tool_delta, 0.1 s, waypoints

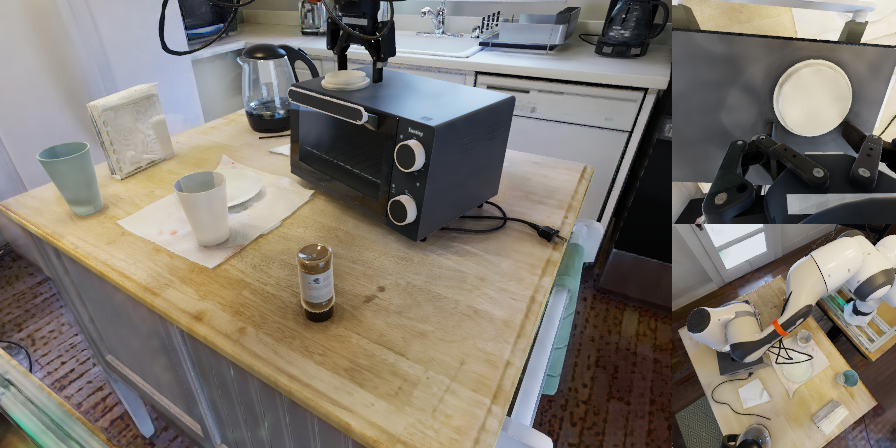R 36 198 809, -1 100 0, -69 -1 73, 88. Camera 405, -2 54 84, 100 4 0

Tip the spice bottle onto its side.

R500499465500500499501
